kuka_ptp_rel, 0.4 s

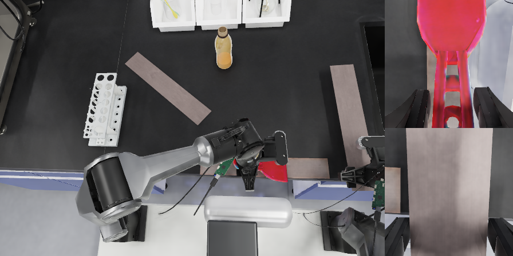R joints -26 53 -21 8 52 -33, 135 -336 61, 23 2 -97, 7 -100 0, 64. L joints -64 107 -79 -3 62 25, 157 -48 88, 2 -9 -100, -100 -3 -1, 35. Camera -20 -9 834, 34 14 -93, 4 -99 -14

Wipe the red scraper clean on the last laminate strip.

R: GRIP(24.2)
L: PTP_REL {A1 1.38, A2 -3.16, A3 6.05, A4 0.02, A5 -2.45, A6 1.65}
L: GRIP(0.0)
